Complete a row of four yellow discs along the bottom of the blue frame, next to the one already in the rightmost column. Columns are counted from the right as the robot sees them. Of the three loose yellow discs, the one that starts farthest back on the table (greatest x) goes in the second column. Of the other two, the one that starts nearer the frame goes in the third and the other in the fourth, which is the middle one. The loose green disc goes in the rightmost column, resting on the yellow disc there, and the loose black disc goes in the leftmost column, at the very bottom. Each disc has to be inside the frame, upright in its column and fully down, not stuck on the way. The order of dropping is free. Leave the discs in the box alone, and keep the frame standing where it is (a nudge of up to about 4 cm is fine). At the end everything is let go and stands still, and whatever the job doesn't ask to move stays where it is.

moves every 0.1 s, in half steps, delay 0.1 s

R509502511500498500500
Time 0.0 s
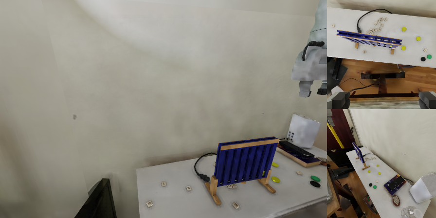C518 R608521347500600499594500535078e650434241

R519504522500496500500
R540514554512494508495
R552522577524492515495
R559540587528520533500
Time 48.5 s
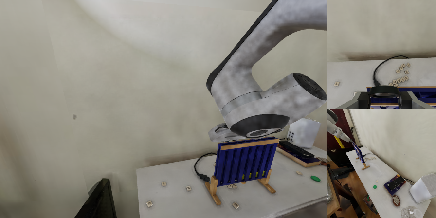C518 R560565362488577563598500519031e578456259

hold
R500506500
R500512500
R500512500
R500510500
R500510500e491516484
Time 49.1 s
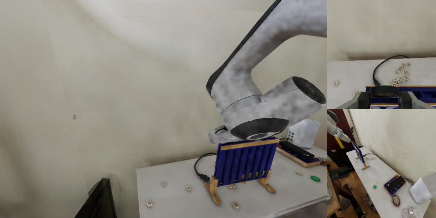C518 R560567362488577563598499520031e576458258

R500512500e488520483
R498514496
R498510495
R498506501
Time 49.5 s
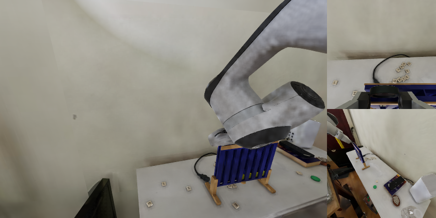C518 R560569362488577563598499520031e574461256

R499504503
hold
hold
hold
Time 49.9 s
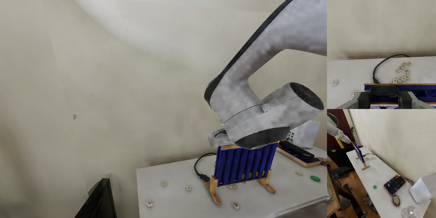C518 R560570362488577563598500520031e574461256

hold
R500500500500500500519
R500500500500500500519
R504486494500500500512
R506474489
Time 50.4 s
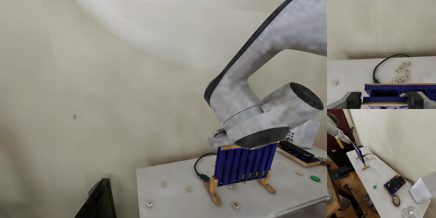C518 R560569362488577563598500519052e575460256

R538458478498508510500
R569452473496516520500
R609484484488518536500e550456469
R622514498484518551500e537468490
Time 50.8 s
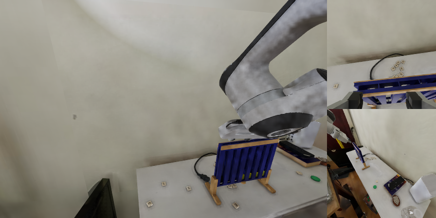C518 R572562359484577562599514508049e583452256

R634538510477520556500
R627540515475522555500
R617544522467522552500
R622548526461522550500
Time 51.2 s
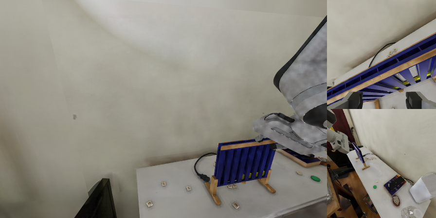C518 R596569361465577554587548488049e589445265

R615552521458536548500
R609554519457552546500
R605558519456560544500e511538627
R604556521459562545500e516548627
